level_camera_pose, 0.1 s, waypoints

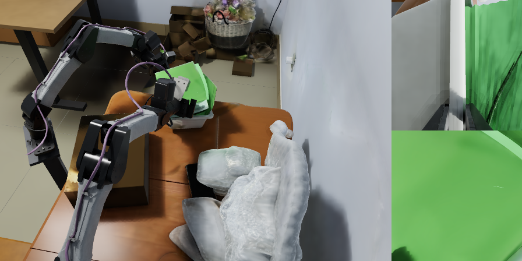R -47 741 836, 33 45 83, 91 7 -40, 90. L -107 782 1031, 76 29 -58, 22 -96 -20, 10. Camera 877, 0 74 68, 100 0 0
R488685459533545583591507460090 L473695508576529442522404480010

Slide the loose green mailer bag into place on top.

R489683458533546582591507459090 L473695508576529442522404481000
